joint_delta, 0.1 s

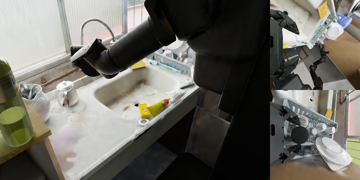R joints 39 -31 -41 -122 -21 53 35, 297 -513 227, 60 8 -79, 14 -99 1, 84. L joints -52 25 -60 -59 44 38 -85, 397 -4 290, -43 -87 -22, -64 13 75, 95. Camera -278 683 817, 57 -58 -58, -71 -70 0

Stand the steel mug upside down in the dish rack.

R500499500498500501500501 L500500500500500500500499
